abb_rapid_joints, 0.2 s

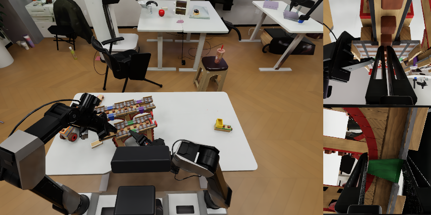R joints 61 117 -34 -81 -15 -99, 263 67 168, 67 75 -2, -10 12 99, 41. L joints -21 98 -87 58 -25 -133, 266 145 202, 14 -48 -87, 96 29 0, 3. Camera -86 -54 804, 62 -4 -78, -4 -100 1
T_ROB_R: MoveAbsJ [61.4,117.3,-34.4,-81.5,-14.9,-98.8], vmax, fine, tool0;
T_ROB_R: g_MoveTo 40.5;
T_ROB_L: MoveAbsJ [-20.5,97.9,-87.5,57.5,-25.2,-133.2], vmax, fine, tool0;
T_ROB_L: g_MoveTo 2.7;

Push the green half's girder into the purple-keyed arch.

T_ROB_R: MoveAbsJ [61.4,117.9,-34.1,-82.4,-14.8,-98.9], vmax, fine, tool0;
T_ROB_R: g_MoveTo 0.0;
T_ROB_L: MoveAbsJ [-20.3,98.3,-84.3,58.5,-23.7,-132.9], vmax, fine, tool0;
T_ROB_L: g_MoveTo 2.6;
